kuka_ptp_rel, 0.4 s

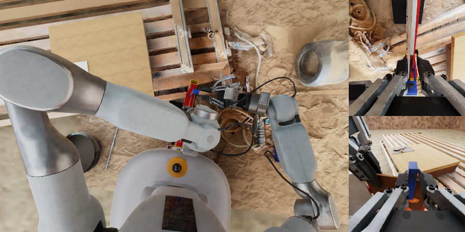R joints -44 47 4 96 33 -6 -62, 422 -28 465, 11 97 -22, 99 -11 0, 18. L joints 126 78 -92 -119 5 11 66, 359 -17 443, 31 3 -95, 11 99 6, 17. Camera 258 37 1233, 8 1 -100, 13 -99 0

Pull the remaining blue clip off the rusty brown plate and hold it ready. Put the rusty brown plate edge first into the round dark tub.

R: PTP_REL {A1 -0.16, A2 -0.04, A3 0.23, A4 0.17, A5 0.19, A6 0.06, A7 0.12}
R: GRIP(0.0)
L: PTP_REL {A1 0.04, A2 -0.01, A3 0.00, A4 0.11, A5 0.03, A6 -0.05, A7 -0.28}
L: GRIP(0.0)
